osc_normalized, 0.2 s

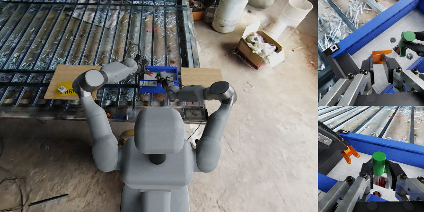R 726 2 150, 85 33 -40, 36 -93 1, 22. L 733 80 164, 52 -35 -78, -55 -83 0, 15. Camera -197 8 1206, 51 -1 -86, 2 -100 3

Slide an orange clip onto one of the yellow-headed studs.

[0.001, -0.008, -0.002, 0.003, 0.003, 0.156, 1.00, 0.000, 0.000, 0.000, 0.000, 0.000, 0.000, 1.00]
